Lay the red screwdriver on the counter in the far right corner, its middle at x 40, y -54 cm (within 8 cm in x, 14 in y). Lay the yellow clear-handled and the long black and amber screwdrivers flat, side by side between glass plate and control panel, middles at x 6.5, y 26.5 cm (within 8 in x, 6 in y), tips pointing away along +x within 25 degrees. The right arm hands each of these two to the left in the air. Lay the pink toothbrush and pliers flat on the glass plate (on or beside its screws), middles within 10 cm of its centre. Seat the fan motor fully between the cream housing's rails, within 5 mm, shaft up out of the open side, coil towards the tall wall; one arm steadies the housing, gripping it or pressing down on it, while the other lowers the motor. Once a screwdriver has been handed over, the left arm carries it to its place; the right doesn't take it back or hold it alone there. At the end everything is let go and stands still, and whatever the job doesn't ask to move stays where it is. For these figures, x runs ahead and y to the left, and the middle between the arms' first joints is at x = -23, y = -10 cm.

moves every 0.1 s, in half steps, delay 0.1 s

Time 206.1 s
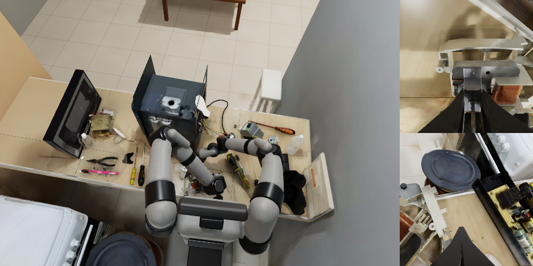C562 R489789343443559442418465545000e571707338 L510795338455587519416466458015e474692347

L498514498
L498514496
L504512496
L506510495
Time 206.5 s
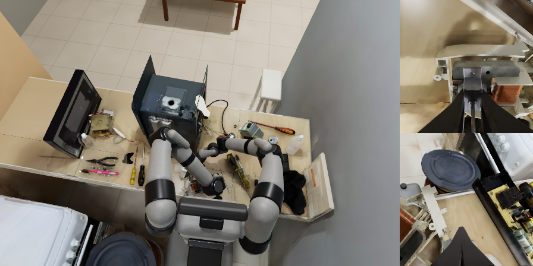C562 R489789343444559442418465545000e571707338 L510797338456587519416467457015e474694347

L500512496
L498514496
L500512498
L500510500
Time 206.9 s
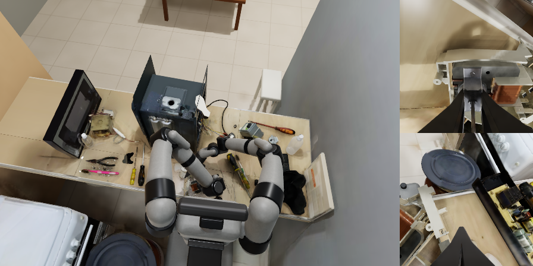C562 R489789343444559442418465545000e571707338 L510799337456588519416467458015e474696348

L498508500
L500506500
L502504500
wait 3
L500504498
